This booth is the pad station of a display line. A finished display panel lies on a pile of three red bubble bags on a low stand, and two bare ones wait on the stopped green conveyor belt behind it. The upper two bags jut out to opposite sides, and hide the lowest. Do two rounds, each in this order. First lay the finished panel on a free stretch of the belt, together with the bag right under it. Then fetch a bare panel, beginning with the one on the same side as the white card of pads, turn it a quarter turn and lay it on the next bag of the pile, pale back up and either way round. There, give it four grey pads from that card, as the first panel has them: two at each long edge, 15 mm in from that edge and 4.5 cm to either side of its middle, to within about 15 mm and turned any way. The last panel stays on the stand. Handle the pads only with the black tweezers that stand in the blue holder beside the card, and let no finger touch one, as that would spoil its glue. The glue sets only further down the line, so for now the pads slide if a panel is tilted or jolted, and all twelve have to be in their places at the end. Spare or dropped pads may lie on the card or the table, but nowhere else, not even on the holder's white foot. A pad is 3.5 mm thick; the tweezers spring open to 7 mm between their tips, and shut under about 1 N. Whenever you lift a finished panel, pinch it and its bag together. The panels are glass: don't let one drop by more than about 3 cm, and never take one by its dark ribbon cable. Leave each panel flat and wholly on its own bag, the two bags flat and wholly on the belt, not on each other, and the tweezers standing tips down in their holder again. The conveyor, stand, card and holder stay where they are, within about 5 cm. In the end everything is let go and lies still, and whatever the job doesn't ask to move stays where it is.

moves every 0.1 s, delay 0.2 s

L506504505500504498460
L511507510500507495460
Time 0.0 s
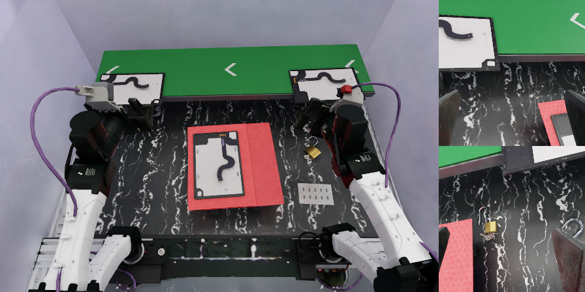C559 R566676382492531595595531498090 L441654377517512598596477486090

L524518518499516489460
L536523524499525483488
L546534521497536477492
L552537513497544473500
L552536492497549472500
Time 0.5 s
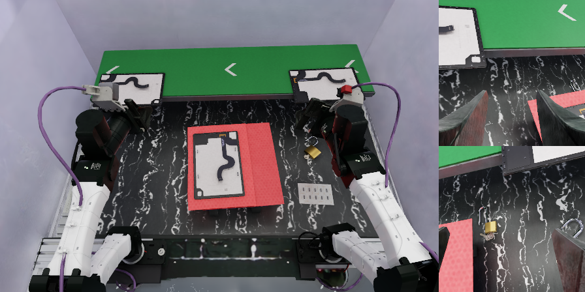C559 R566676382492531595595531498090 L445663382529515595592468477041

L550529474498552472500
L541519459499549477500
L532515451499546481500
L522506455501537487500
L515500462502529492500
